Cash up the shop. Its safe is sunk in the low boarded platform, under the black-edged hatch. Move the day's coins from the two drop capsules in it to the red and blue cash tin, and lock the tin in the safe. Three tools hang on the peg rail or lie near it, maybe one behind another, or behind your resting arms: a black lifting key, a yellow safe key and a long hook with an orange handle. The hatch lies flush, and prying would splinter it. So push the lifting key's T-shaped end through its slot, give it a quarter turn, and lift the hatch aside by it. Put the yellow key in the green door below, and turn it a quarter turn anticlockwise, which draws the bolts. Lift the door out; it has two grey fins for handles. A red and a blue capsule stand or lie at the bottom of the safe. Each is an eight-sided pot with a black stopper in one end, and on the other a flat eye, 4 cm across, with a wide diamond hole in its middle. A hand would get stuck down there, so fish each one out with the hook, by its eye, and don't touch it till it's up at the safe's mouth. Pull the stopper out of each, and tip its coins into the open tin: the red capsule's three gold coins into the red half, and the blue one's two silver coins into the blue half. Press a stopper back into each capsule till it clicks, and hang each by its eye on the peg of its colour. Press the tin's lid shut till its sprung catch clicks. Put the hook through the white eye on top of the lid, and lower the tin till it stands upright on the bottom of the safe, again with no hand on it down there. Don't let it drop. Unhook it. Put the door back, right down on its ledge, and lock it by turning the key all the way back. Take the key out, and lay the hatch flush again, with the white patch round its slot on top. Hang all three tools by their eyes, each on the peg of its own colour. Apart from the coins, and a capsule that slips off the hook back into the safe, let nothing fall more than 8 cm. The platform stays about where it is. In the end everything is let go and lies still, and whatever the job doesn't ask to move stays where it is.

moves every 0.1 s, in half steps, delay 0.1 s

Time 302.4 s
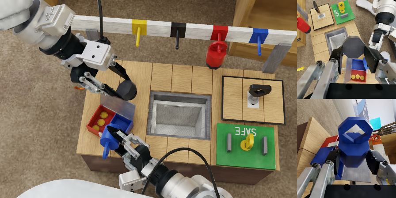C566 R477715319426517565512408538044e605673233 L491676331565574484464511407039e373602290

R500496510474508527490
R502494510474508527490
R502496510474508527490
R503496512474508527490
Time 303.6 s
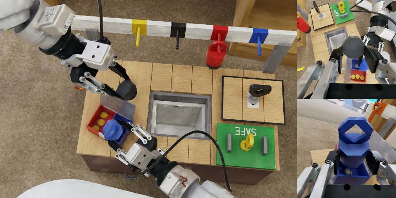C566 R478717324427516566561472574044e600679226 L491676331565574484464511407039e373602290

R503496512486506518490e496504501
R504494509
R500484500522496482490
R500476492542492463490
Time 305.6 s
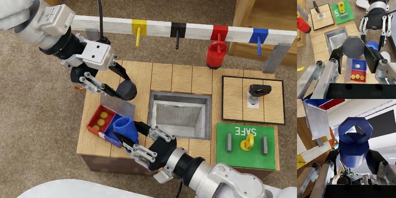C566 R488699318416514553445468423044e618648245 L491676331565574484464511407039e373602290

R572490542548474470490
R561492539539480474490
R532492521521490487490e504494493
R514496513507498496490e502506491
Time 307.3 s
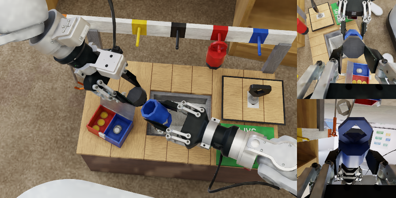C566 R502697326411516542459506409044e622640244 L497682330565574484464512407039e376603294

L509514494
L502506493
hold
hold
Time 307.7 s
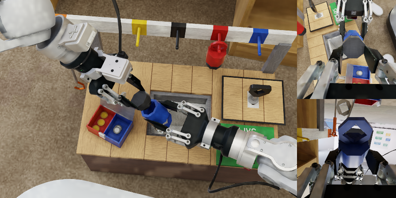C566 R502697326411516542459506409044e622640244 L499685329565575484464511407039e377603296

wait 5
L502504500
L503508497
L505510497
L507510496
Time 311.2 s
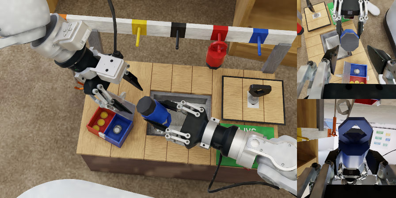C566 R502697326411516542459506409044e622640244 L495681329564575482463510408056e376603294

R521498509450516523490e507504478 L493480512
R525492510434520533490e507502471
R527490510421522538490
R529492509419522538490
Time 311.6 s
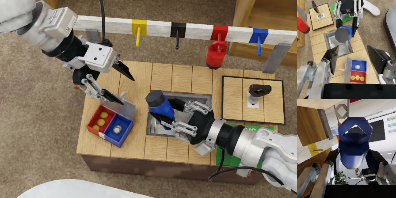C566 R506697329413518546450462422044e623640240 L492677331565574483463511408056e373602291

R530490511419524540490
R530490511419524540490 L491522515499496502500
R530492511419524538490 L482544529498492507500
R529490516424528541490 L472572544497490511500
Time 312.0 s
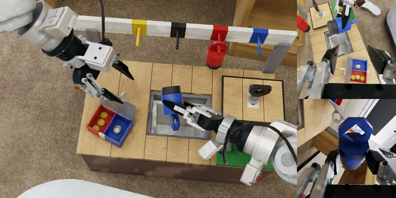C566 R513696332416523550460413472044e625638236 L491679332564575484465510407056e374602292

R525488519426530543490 L468582553495488514500
R522494515428534544490 L465582552495488514500
R520494516428536544490 L467578549497488513500
R518496514428536544490 L473564542496490509500
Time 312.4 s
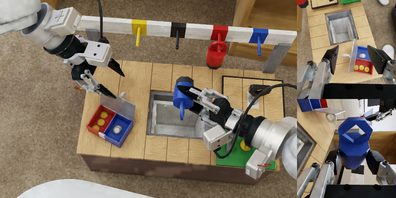C566 R519694336422526557492406532044e626637233 L486695342559580486472504404056e378604298

R519492518430538544490 L478552534498492509500
R518494516430538544490 L486528520499496504500
R518494514429536546490 L495512505
R532494521439542544490
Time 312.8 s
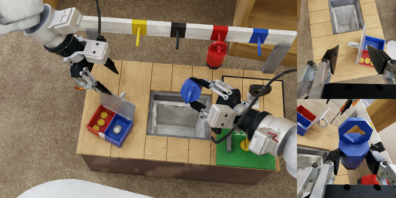C566 R524694340429533562536441572044e627636231 L482703348556582488476502403056e381605301

R546494530446548540490
R563504530462554532490
R578508534479560522490
R581516528480560517490
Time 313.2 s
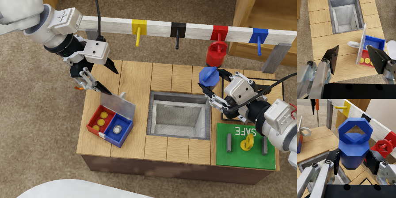C566 R536694347446539575574480564044e627636228 L482703348556582488476502403056e381605301

R577514529480558519490
R578512532484560518490
R576516533483560516490
R559524529491552513490
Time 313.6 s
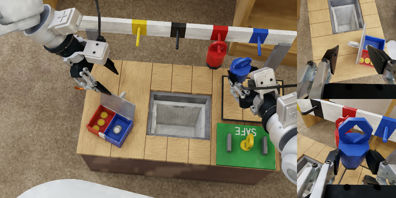C566 R555698354479546586597498524044e626639227 L482703348556582487476502403056e381605301

R549528531498546507490
R534538521497536505490
R528530520499528502490
R513518511500514500490
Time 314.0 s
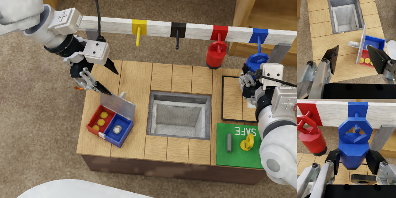C566 R565703359505548588600503493044e622647233 L482703348556582487476502403056e381605301

R497506503
hold
hold
R496500501
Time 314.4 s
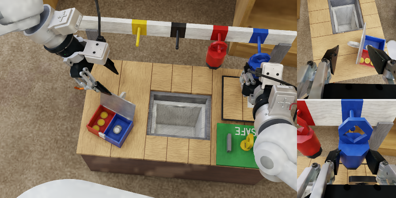C566 R566705359508548587599503489044e621649235 L482703348556582487476502403056e381605301

R496500501
hold
hold
hold
R502500516 L500500500500500500460
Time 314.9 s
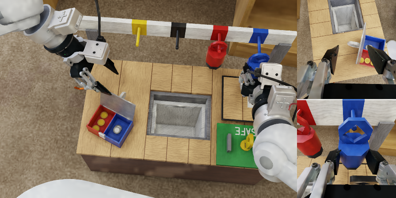C566 R565705359508548587599503489044e621649235 L482703348556582487476502403056e382605301

R506502532500502498490 L500500500500500500460
R506504540 L498528499500500500460
R504502540 L497558497500500500474
R504510524 L482546469499500502487
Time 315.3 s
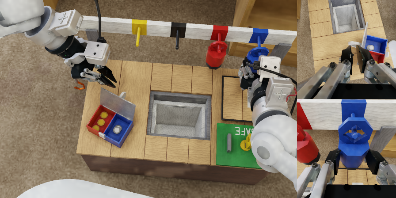C566 R566706365509548587599502489044e619651238 L482707348556582488476502403007e381606301

R502514510 L472516451
R500510502 L469504440
R498508499 L467510434
L470526437
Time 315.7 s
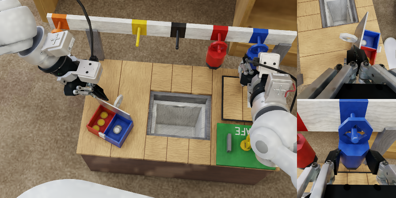C566 R566707367509548587599502488044e618652240 L477712339555582488476502403000e377607297

L475538447
L482544459
L487544470
L492532483
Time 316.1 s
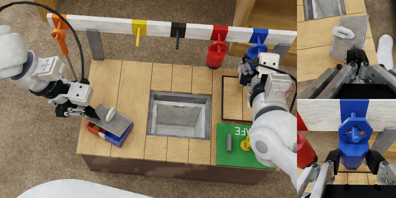C566 R566708367509548587599502488044e618652240 L472719330555582488476502403000e373609291

L496526491
L498520499
L498520499
L496514499
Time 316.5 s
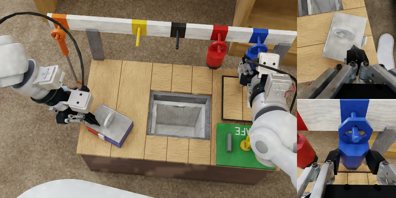C566 R566708367509548587599502488044e618652240 L472724329556582488476502403000e373610292

L496506499
L495480497
L496454499
L500462502
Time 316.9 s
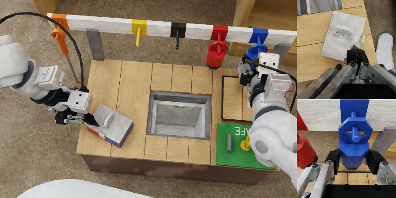C566 R566708367509548587599502488044e618652240 L471722328555582487476501403000e373610292

L503484503
hold
hold
hold
R500500500500500500527 L500498500500500500540
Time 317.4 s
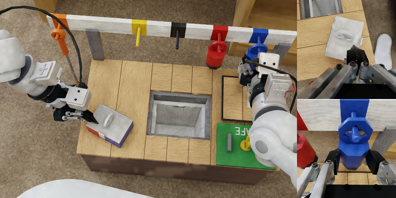C566 R566708367509548587599502488044e618652240 L471719328555582487476501403000e372609290

R500500500500500500527 L500498500500500500540
R500500500500500500524 L500498500500500500534
R500500500500500500508 L500500500500500500514
hold
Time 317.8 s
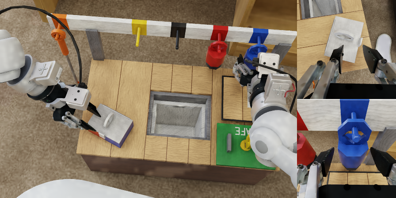C566 R566708367509548587599502488069e618652240 L471719328555582487476501403040e371609290

hold
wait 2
R499482469 L493478512502492493500
R496466441 L485454524503484487500
R481458424500484502500 L467460549504470476500
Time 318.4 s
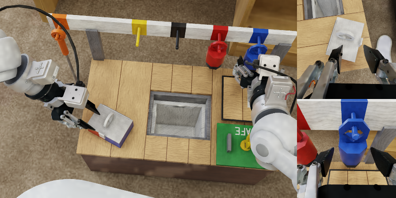C566 R566706364509548587599502488069e620650237 L470716330558581490479503402041e369609287

R466458422500466502500 L458478566507462469500
R471468431500454498500 L441492572507454469500
R468480444500448498500 L441492572506454468500
R472480453501446498500 L441494570505454468500
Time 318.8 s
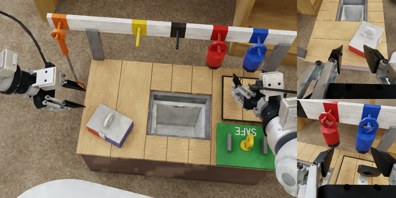C566 R558699350484547587599504516069e626639224 L462709344575565512508509401041e363612274

R474480453501446498500 L439498569505454468500
R481490457501448498500 L440496568506456468500
R485496463502448500500 L438498567505456470500
R492510469502448500500 L441498564503458470500
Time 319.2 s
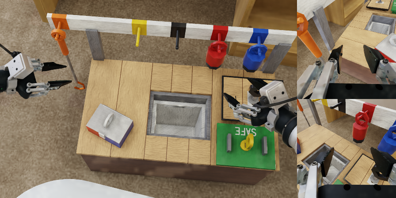C566 R550696340449546573583503556069e629631217 L450705360580544541542508410041e361614269

R498518474502448500500 L448500558504460472500
R496526476502448500500 L458504545503468479500
R495526479502448500500 L467504535502476483500
R496526483500450500500 L482504519502488491500
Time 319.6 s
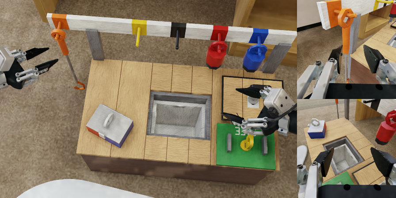C566 R547699333424545546553503585069e628632222 L439703371573527563565500424041e362615272

R494522485502452500500 L494506501
R495518489502462500500 L498504499
R496516493500470500500 L498504499
R500508500500484500500 L498504499
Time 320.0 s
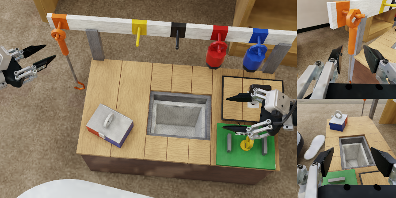C566 R545704328413545519523503597069e626637234 L437703373572525565568499426041e362616274

R502502508 L498504499
R503498503
hold
hold
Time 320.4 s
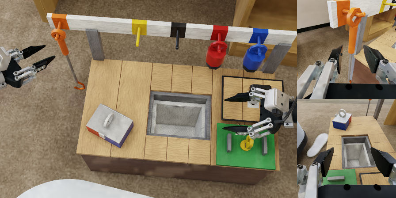C566 R545705329412545515518503598069e624639237 L437704373571525565568499427041e363616274

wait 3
L518508514
L536514528
L543514531
L534512529
L527510526
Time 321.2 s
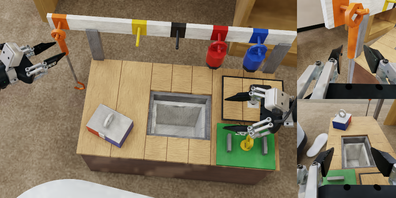C566 R545704329412545515518503598069e624638237 L443707377572525565568498426041e366617281

L524508523
L512502514
L503498505
L499498504
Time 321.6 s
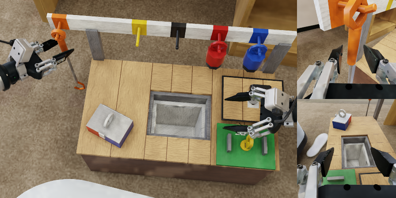C566 R545704329412545515518503598069e624638237 L447708381572525565568498426041e369619285

L499498502
hold
hold
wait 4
L500500500500502502460
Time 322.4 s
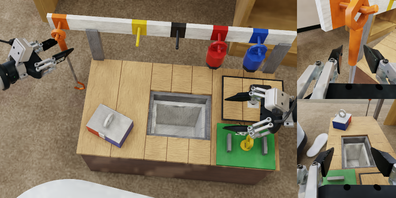C566 R545704329412545515518503598069e624638237 L447708381571525565568498426041e369619285

L500500500500502502460
L500498502500500500470
L500500500500500500484
L500500500500500500484
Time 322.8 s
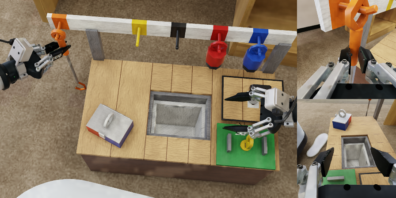C566 R545704329412545515518503598069e624638237 L447708381572525565567499426016e368618285

L500500500500500500484
L498490482
L497482464
L496472443
L502464432
L504424450499504496490
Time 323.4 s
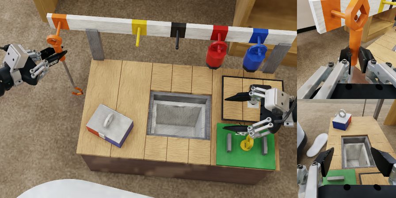C566 R545704329412545515518503598069e624638237 L446704373571525565568500426016e364616276

L509388469499506496490
L509362487503506497490
L511362485503506497490
L517364484503508497490
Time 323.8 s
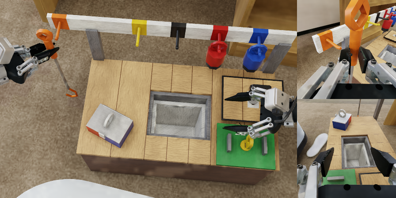C566 R545704329412545515518503598069e624638237 L446684366574526562565498424016e357614255

L522366480503510497490
L550384469504514499490
L572402460504516499490
L599426449504522499490
